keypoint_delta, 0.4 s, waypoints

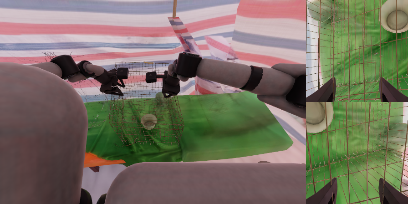R 66 391 443, -16 95 26, 6 -26 96, 43. L -146 388 453, 51 83 21, -5 28 -96, 45. Base. Camera 735, 0 72 69, 100 -1 0

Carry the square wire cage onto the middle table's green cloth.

R499514500502489543497511459 L499515499502488545497513458 B500501500
